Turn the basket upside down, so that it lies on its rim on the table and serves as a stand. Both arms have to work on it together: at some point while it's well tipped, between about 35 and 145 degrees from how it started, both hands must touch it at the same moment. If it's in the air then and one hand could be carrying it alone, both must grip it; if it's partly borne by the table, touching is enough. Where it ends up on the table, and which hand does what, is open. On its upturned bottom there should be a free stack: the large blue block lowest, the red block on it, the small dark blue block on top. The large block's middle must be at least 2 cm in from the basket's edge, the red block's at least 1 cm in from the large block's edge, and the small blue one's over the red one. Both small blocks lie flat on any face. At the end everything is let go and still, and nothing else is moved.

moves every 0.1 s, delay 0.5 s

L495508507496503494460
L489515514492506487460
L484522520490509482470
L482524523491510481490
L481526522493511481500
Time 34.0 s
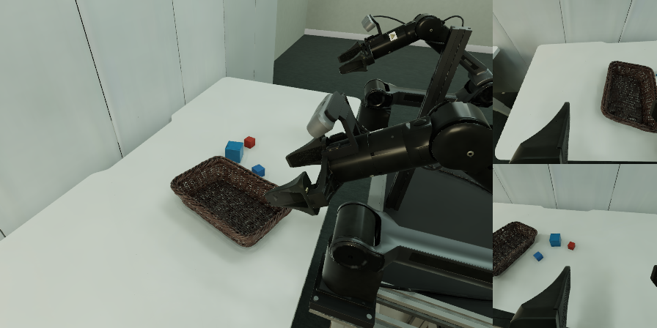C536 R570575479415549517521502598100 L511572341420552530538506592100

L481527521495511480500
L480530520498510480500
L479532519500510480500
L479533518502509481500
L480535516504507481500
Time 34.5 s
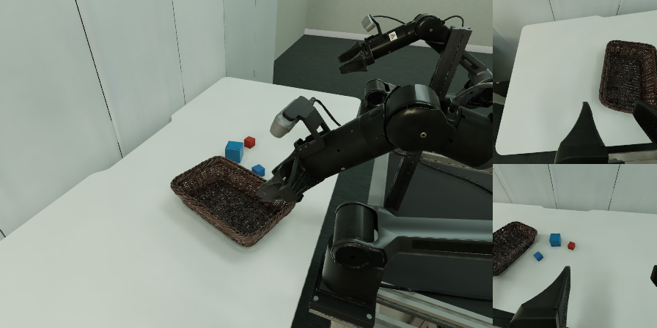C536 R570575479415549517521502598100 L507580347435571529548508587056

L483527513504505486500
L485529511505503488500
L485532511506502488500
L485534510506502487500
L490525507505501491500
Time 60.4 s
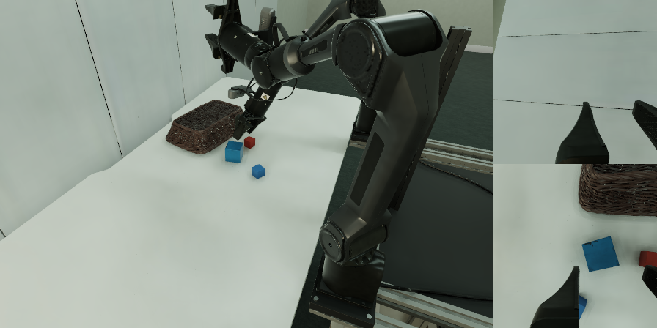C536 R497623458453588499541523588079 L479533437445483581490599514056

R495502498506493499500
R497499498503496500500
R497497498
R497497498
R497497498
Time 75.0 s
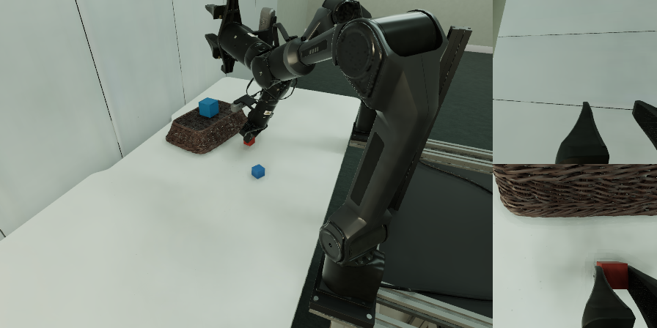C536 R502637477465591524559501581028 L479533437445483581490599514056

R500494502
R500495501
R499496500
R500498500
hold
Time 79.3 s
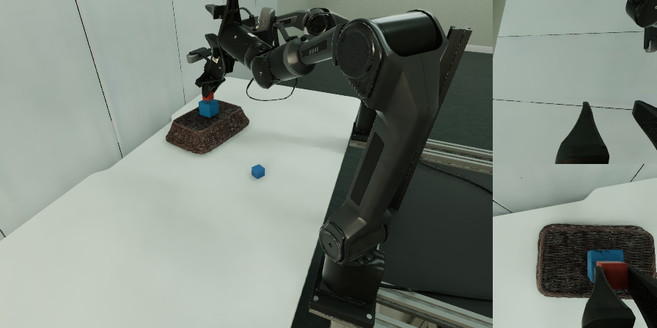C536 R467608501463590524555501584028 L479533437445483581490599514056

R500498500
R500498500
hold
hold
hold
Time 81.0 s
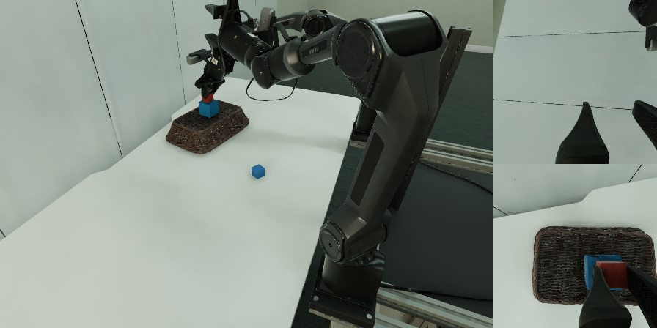C536 R466609503462589524556501583040 L479533437445483581490599514056

R503492498
R505480497
R509470488499497498505
R511461480499494499505
R511470467498487500500
R509484456497482499500
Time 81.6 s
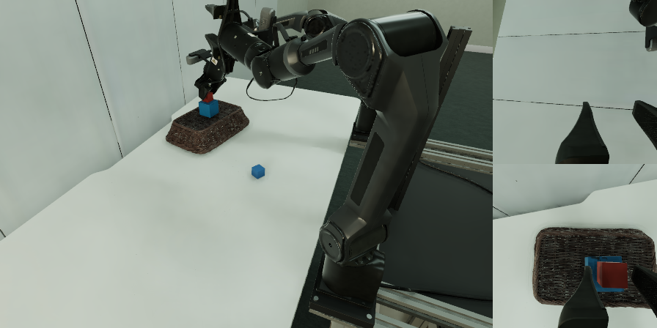C536 R465610503462589524555501583052 L479533437445483581490599514056

R507495463497485499500
R507502463497484499500
R508503461497482500500
R507499466498485501500
R508500463498484501500
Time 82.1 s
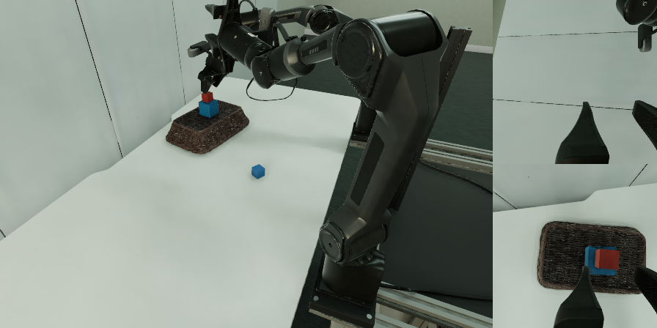C536 R469602498463590521548500588056 L479533437445483581490599514056

R510501460498483502500
R509500466498485502500
R511502464497484502500
R514503462497483502500
R513501466497485502500
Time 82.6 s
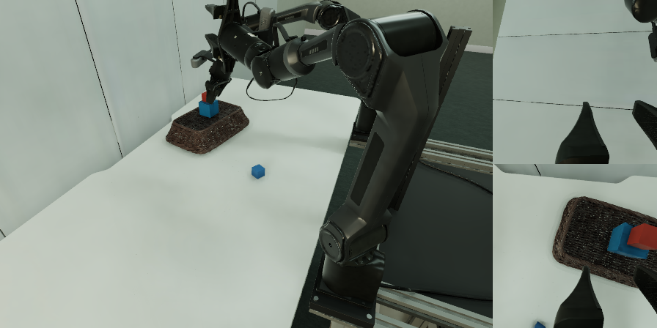C536 R473605485463592510527501596056 L479533437445483581490599514056

R515502464497484502500
R517503462497483502500
R516503466498485503500
R519504465498485503500
R521505465498484503500
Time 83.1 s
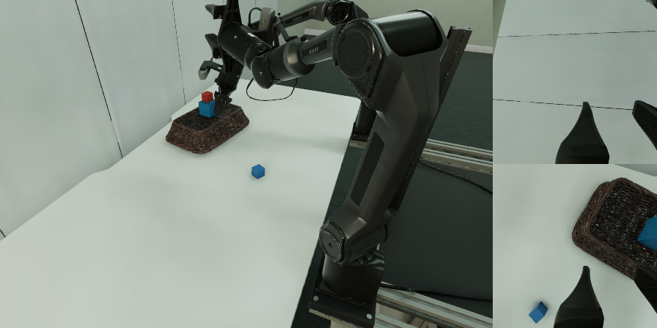C536 R479609472463593499505503600056 L479533437445483581490599514056

R520504468498485503500
R523505468498484503500
R525506469498484504500
R525506470498485504500
R527507471499485504500
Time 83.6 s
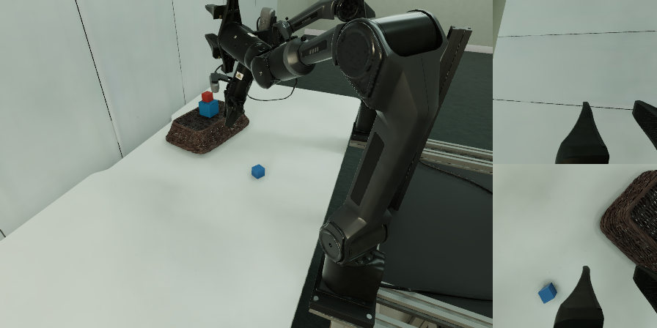C536 R487614460464593489484505598056 L479533437445483581490599514056

R529508473500485504500
R528509476500486504500
R520505482499490504500
R514505485499492503500
R511504488500494503500
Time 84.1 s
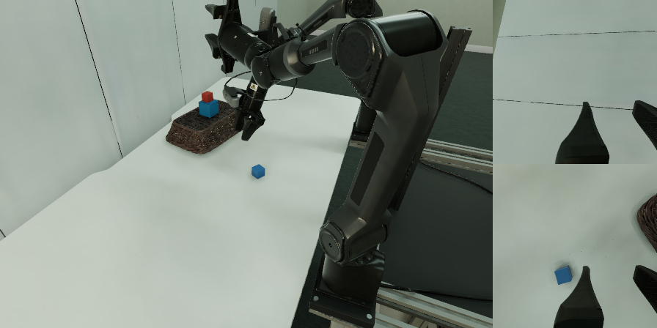C536 R498619449466592480462506592056 L479533437445483581490599514056

R511505489500495503500
R510505490500496503500
R508503491499496502500
R506501492499497502500
R505501493499497502500
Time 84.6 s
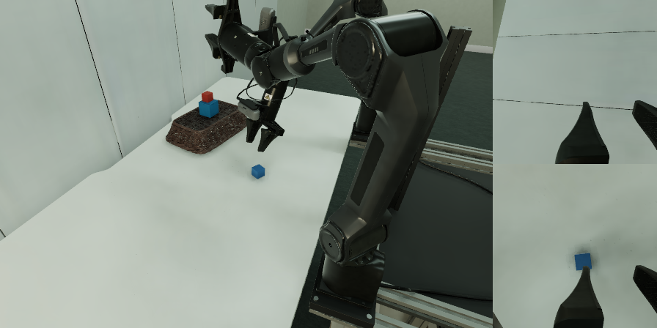C536 R508624443467591475447504585056 L479533437445483581490599514056

R505502493
R505502493500497501500
R505501493
R504500494
R503500496
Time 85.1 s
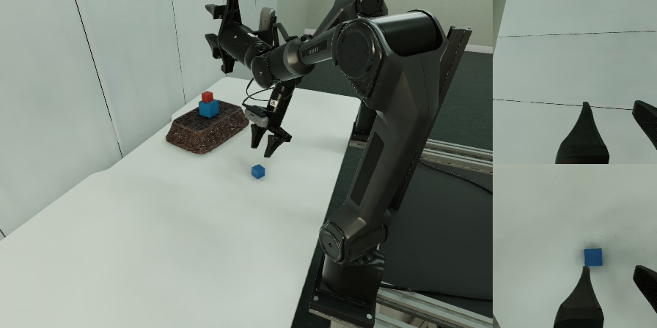C536 R512628440467591474441502581056 L479533437445483581490599514056

R501499497
R501499497
R501499497
R501499497
R501499497
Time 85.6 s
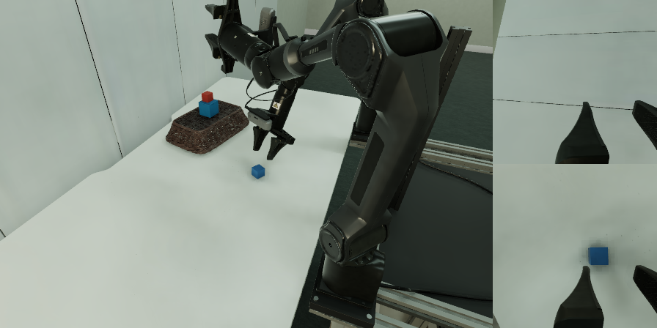C536 R513629439467591473439501579056 L479533437445483581490599514056

R501499498
hold
hold
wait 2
R495510496
R490520492500501501500
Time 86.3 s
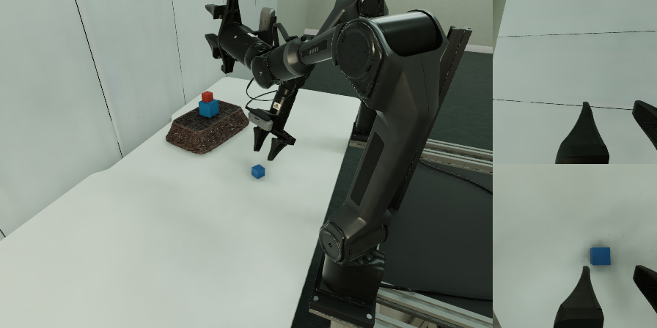C536 R514629438467591473439502579056 L479533437445483581490599514056

R488529491
R487533492
R488528494
R489522494
R492513496500500501460
R495507497500500500460
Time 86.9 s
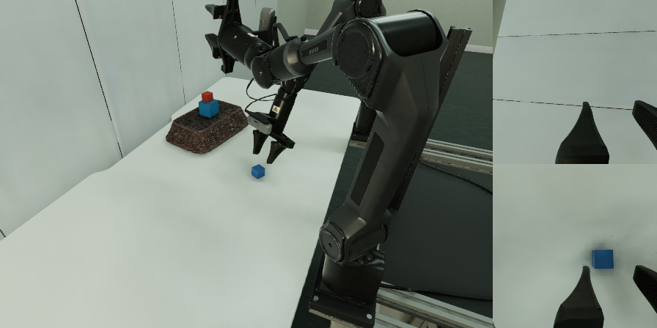C536 R513632437467590473439502579056 L479533437445483581490599514056

R496503499500500500460
R497502499500500500473
R498502499500499500473
R498502499500499500473
R499491499
